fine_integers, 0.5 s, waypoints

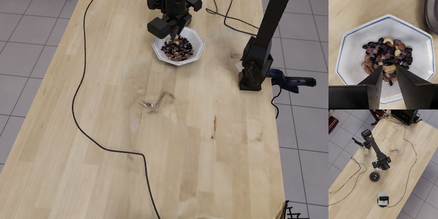R 250 -122 75, -4 3 -100, -62 -78 0, 18. Camera 247 418 597, 3 -45 -89, -100 -7 0
24993,-12160,7529,-29508,10327,671,1808

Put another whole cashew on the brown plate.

23965,-25207,8478,-30794,4823,611,1546
